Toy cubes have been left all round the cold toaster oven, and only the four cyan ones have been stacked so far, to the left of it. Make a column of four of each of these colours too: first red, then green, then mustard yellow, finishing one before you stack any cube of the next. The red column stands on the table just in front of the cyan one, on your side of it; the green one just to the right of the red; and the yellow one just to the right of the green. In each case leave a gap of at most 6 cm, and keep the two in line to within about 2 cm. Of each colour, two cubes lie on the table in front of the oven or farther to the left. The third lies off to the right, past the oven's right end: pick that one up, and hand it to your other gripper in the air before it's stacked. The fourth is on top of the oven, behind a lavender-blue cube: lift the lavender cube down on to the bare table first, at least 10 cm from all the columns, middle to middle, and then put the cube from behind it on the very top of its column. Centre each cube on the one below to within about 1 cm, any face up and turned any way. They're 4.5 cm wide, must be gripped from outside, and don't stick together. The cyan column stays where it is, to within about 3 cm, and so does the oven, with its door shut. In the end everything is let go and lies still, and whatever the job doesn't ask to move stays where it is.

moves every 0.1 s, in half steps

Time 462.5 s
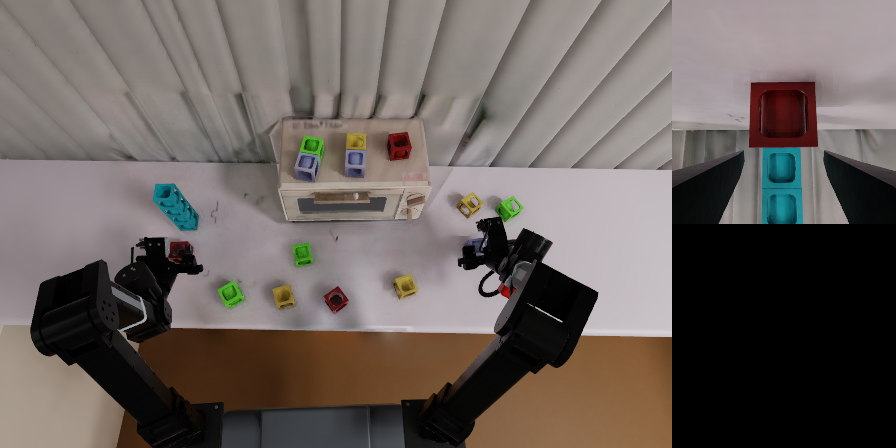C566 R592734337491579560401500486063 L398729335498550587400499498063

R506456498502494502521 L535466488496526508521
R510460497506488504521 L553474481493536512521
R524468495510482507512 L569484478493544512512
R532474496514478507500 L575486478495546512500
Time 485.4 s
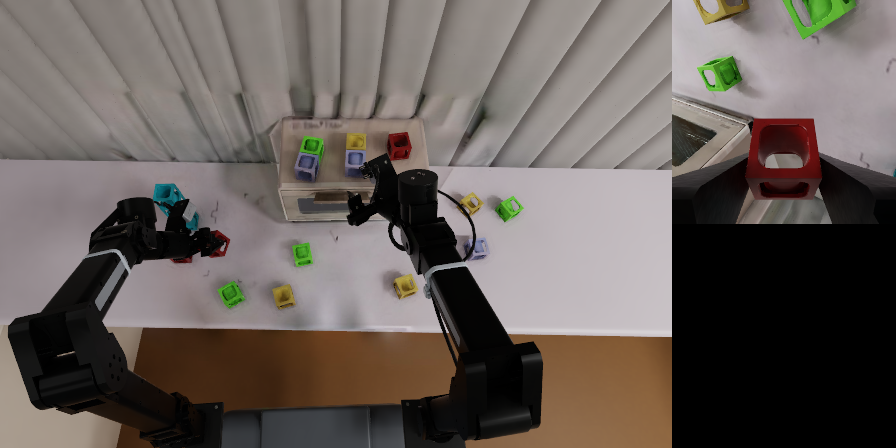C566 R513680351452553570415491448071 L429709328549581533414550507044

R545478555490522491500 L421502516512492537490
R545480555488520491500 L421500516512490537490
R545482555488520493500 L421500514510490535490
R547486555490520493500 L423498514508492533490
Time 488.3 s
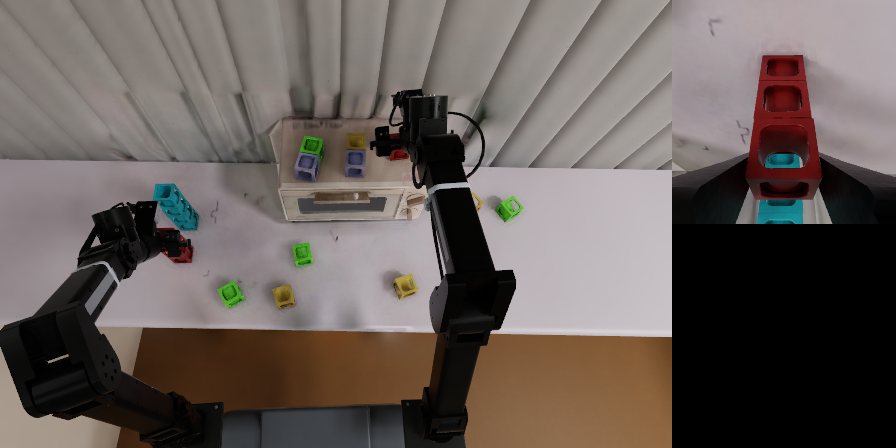C566 R536676382491571570401499488071 L397716334499586550400500498044

hold
hold
R500518500 L500500500500500500520
R500538500 L500500500500500500520
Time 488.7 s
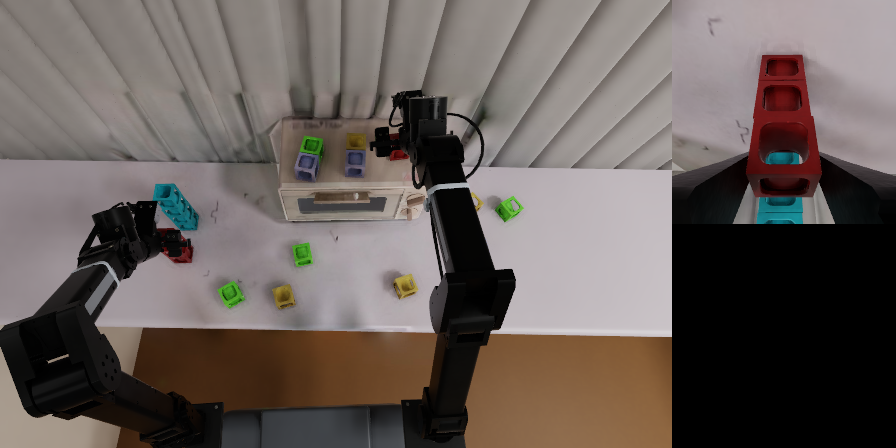C566 R536678382491571570401499488071 L397716334499586551400500498055

R500548498 L500500500500500500516
R500542500
R500528502504500500460 L500494500
R500520504504500500460 L500490500
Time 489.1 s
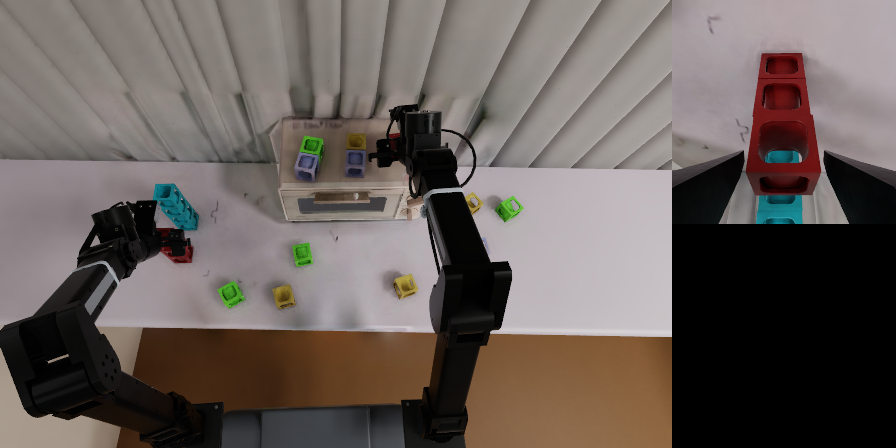C566 R536687382491572569401499488051 L397715334499586551400500498063

R498508502504500500468 L500484498
R500502500502500500481 L500480496
R500502498498500500481 L500476496
R500502496498500500481 L500476496
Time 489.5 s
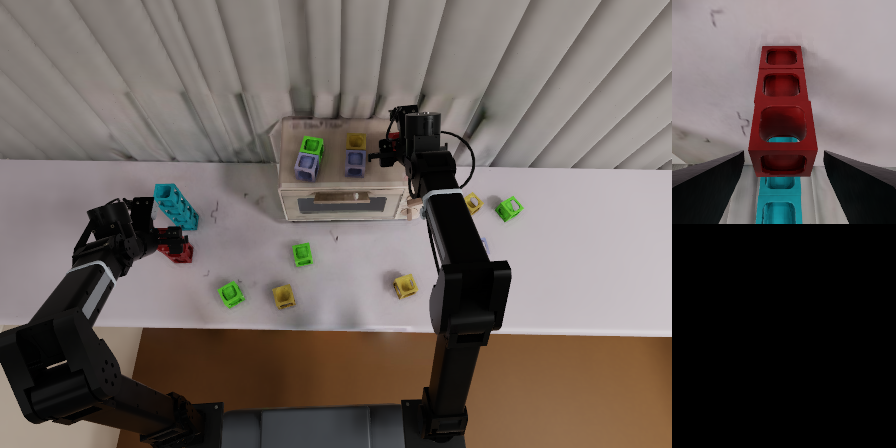C566 R536687382491570570401499488044 L397712335499586551400500498063

R500502496 L502476496
L502478496
R501488490 L500480496
R501476484 L500482496
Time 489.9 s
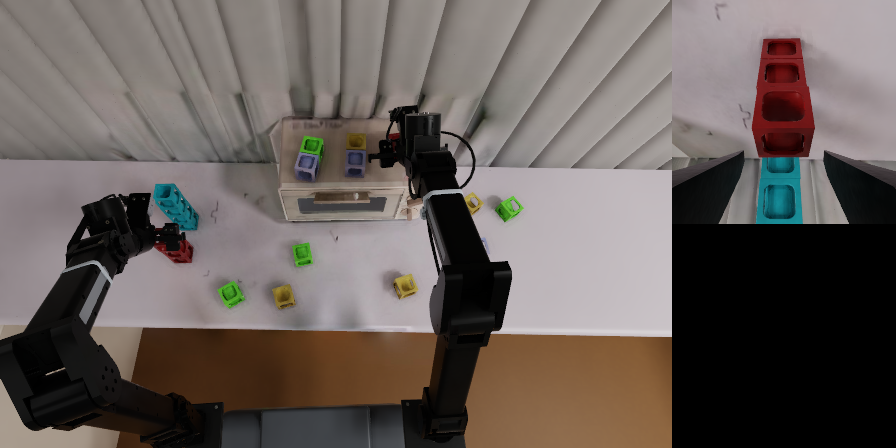C566 R536687381491571570401499488044 L397707335499586551400500498063

R501470484 L500484496
R503470488 L500488496
R503476490 L500492496
R502476492 L500494496
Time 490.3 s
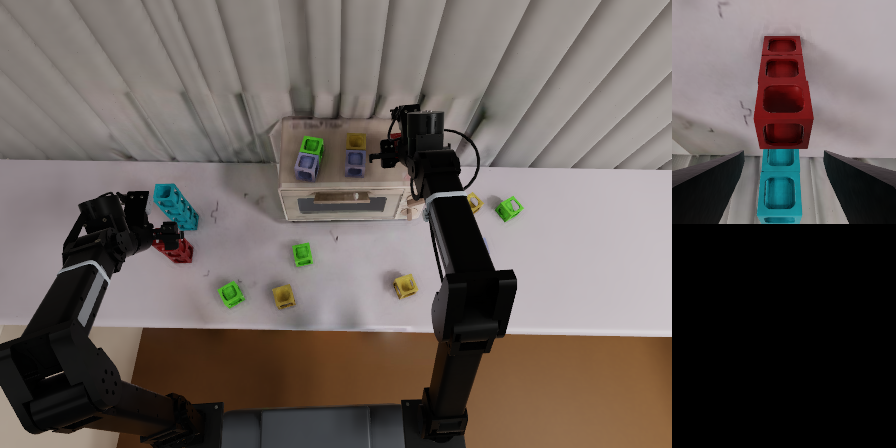C566 R536683378491572569401499488044 L397705334499586551400500498063

R502476494 L500492496
R502476494 L500492498
R502476494 L500492498
R502478496 L500494498
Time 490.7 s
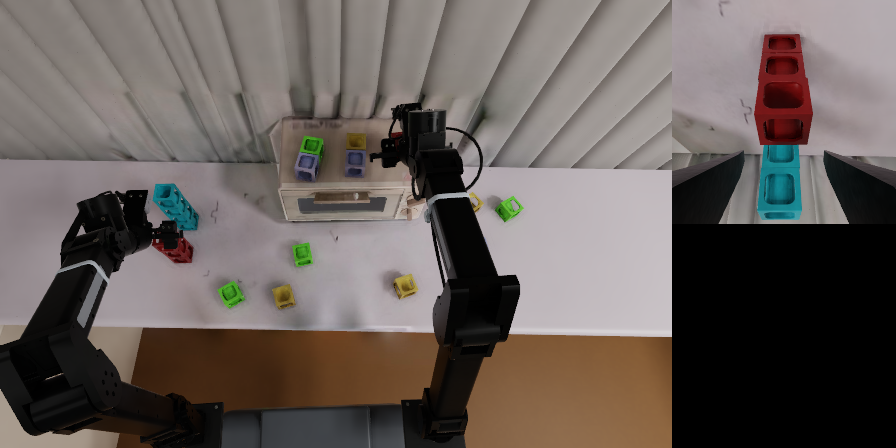C566 R536681377491572569401499488045 L397704335499586551400500498063

R502482500 L500496496
R502488502
R502490502
R502492500
R502492502
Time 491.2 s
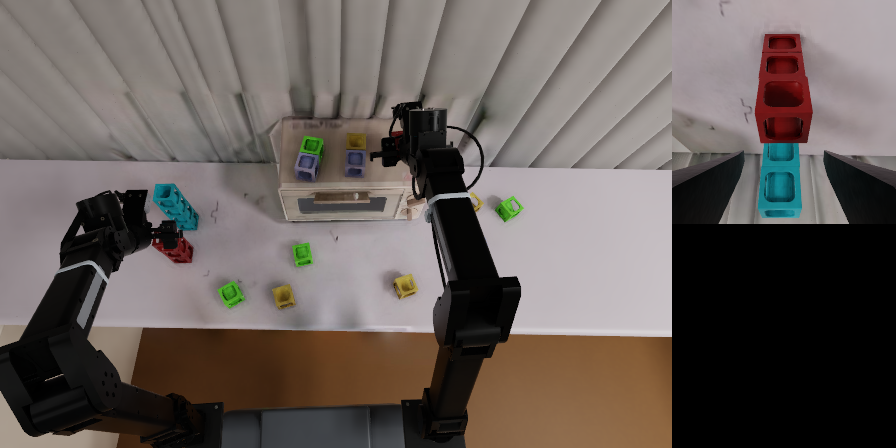C566 R536680377491571569401499488045 L397704334499586551400500498063

R502492502
R502494500
hold
hold
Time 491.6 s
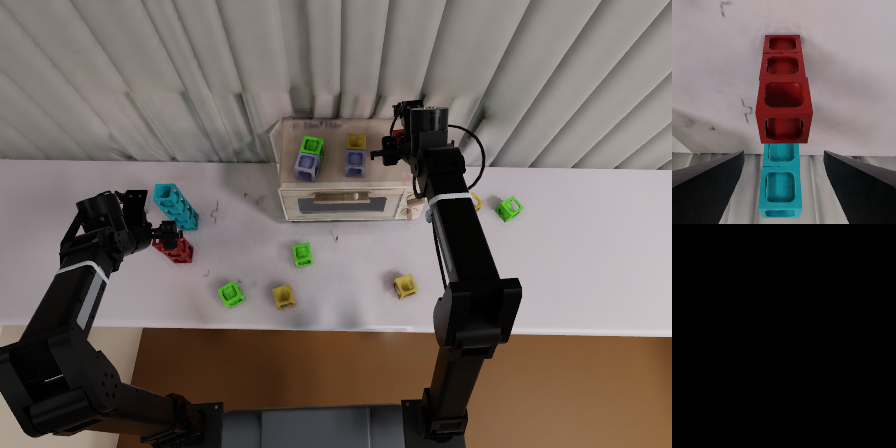C566 R537678377491571570401499488045 L397704334499586550400500498063

hold
hold
R491502475500490502490 L514494497496500492521
R485502451500482504490 L527486491491502483521
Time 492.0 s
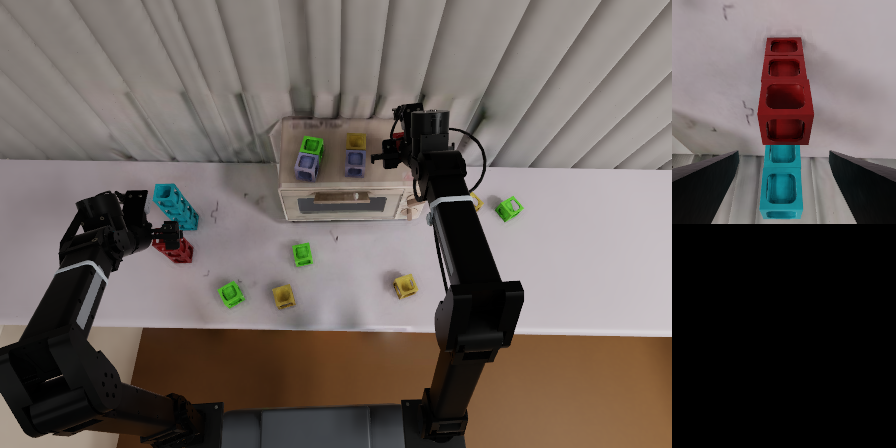C566 R536679374489571569401499485045 L398703334501587549400502498077

R474500436500474508490 L541480488487502473512
R468498436499470510490 L549482487486502469500
R460502436499468510490 L553486483484502467500
R456504435501468510490 L553488483484500467500
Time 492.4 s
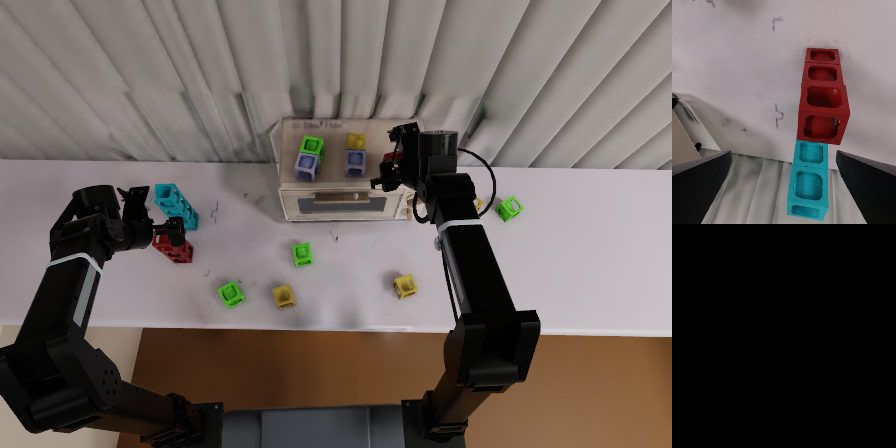C566 R531679361473571565405493469045 L406699331517589542402519499084

R447504439501468510490 L551488483486500467500
R443502441501466512490 L551488483486502467500
R437504444501466512490 L551486483486502469500
R435506446501466514490 L553486483484502469500
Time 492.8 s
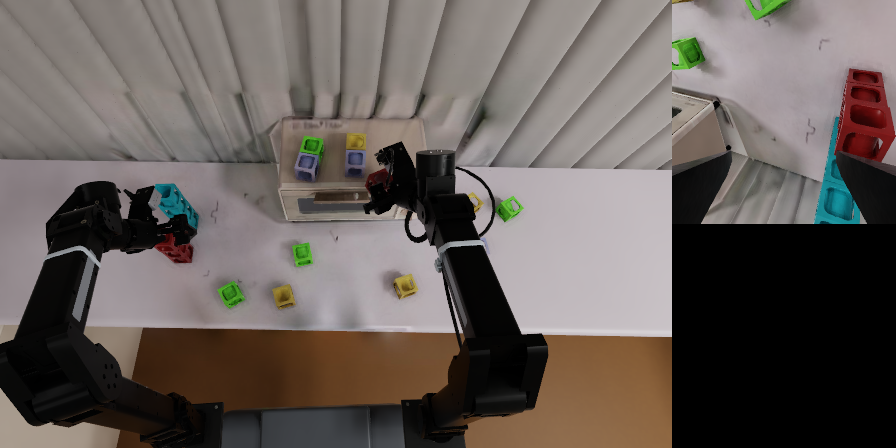C566 R521681350456568558414486451045 L414697329533588534407536497084

R431508452501466514490 L553486481484502467500
R428508454501464514490 L553486481484500467500
R426508456501466514490 L555484481484500467500
R426508456501468516490 L557482483486502467500
